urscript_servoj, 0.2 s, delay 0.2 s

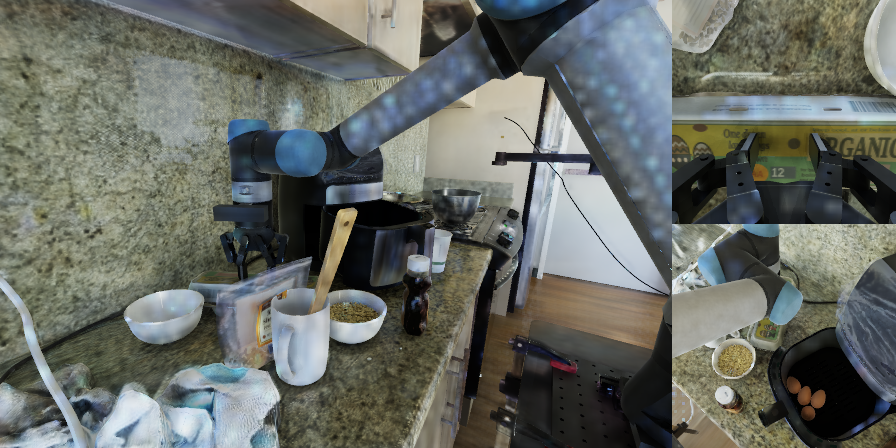R joints -184 -57 85 -118 -90 239, 682 92 88, -1 0 -100, 88 47 -1, 46. Camera 212 534 357, 52 -82 -25, -84 -54 1
servoj([-3.2031, -0.9942, 1.4913, -2.0616, -1.5730, 4.1642])
rq_move(117)

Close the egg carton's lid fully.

servoj([-3.1999, -0.9925, 1.5067, -2.0786, -1.5702, 4.1681])
